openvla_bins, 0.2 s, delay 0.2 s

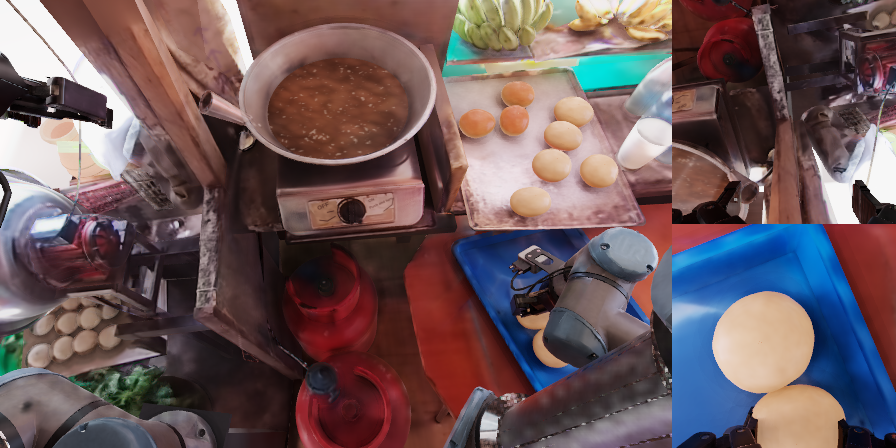R 408 185 799, 5 47 88, -100 0 5, 56. L -320 -129 476, 8 1 100, -100 -5 8, 88. Camera 842, -5 -47 -88

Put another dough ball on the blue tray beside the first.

128 128 128 128 128 127 225 128 128 128 128 128 128 255
